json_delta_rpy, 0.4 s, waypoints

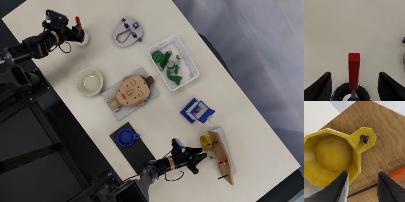R 415 -394 115, 90 -36 -26, -2 -61 79, 28. L 307 343 177, 60 36 -71, 51 -86 -1, 44. Camera 348 -131 1175, 3 3 -100, 80 -60 0

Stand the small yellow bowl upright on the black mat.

{"right": {"position": {"x": 34.8, "y": -9.1, "z": -9.6}, "rotation": {"roll": 0.0, "pitch": 0.1, "yaw": 0.5}}, "left": {"position": {"x": 0.0, "y": 0.1, "z": 0.2}}}
